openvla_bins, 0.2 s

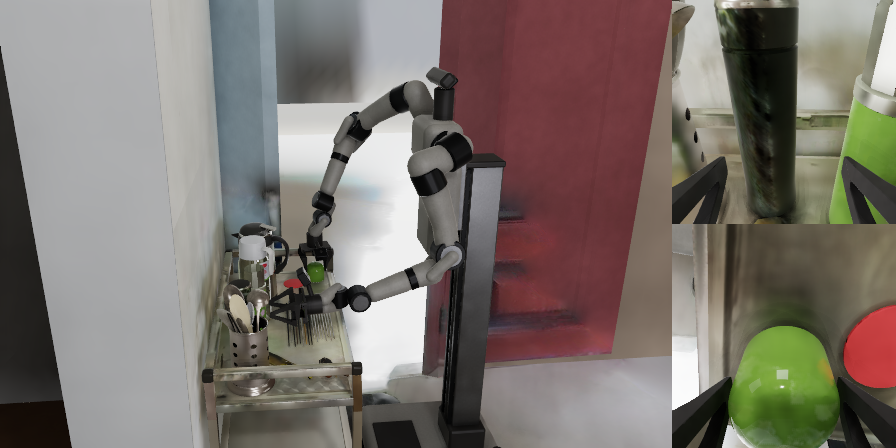R -73 159 2219, 2 94 33, -96 10 -24, 65. L -174 236 1736, -99 9 -12, -14 -33 93, 73. Camera 957, 0 -94 -34

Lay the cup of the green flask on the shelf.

127 120 123 128 128 128 227 124 127 122 127 124 127 208
